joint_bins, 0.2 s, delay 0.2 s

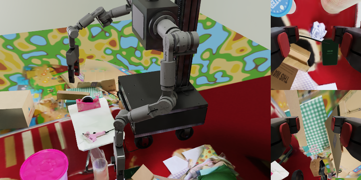R joints 157 -60 -9 40 90 -58 -142, 593 -554 272, 6 -4 -100, -43 -90 0, 106. L joints -91 -78 126 -64 -10 56 -27, 411 428 78, 5 0 -100, -13 -99 0, 106. Torso joints 246. Base. Camera 569 1415 1435, -22 -80 -56, -96 26 0

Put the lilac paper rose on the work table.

128 128 128 128 128 128 128 255 127 127 128 131 128 125 128 255 128 128 128 128
